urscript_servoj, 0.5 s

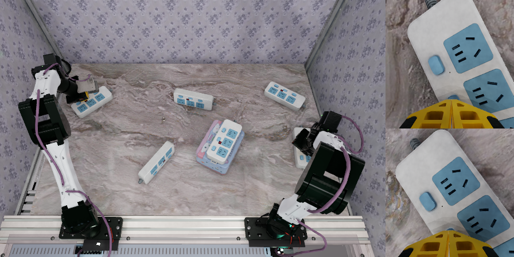R joints -30 87 45 -23 -8 14, 294 -446 45, 42 -8 -90, -62 -75 -22, 0. L joints 19 140 122 -56 21 93, 528 425 48, 35 -24 -90, -92 -26 -29, 0. Camera -172 -30 932, 52 0 -85, 0 -100 0
servoj([-0.5167, 1.5216, 0.7803, -0.4073, -0.1449, 0.2453]) # right
rq_move(255) # right
servoj([0.3302, 2.4489, 2.1333, -0.9735, 0.3585, 1.6206]) # left
rq_move(255) # left

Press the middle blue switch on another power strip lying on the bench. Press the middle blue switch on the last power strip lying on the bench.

servoj([-0.5167, 1.5278, 0.7528, -0.3706, -0.1445, 0.2456]) # right
servoj([0.3302, 2.4510, 2.0983, -0.9377, 0.3596, 1.6204]) # left
